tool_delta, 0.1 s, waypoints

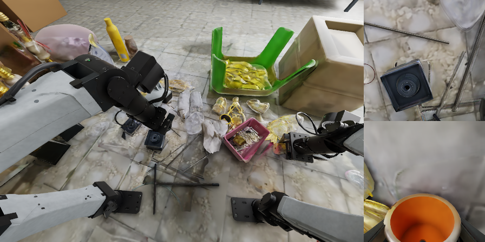R 421 508 148, 4 98 20, -18 20 -96, 54. L -96 364 209, 15 96 22, 87 -3 -48, 97. Camera 541, -2 87 50, 100 2 0

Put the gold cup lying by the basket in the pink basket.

R501500500500500500497 L474460489499498503501
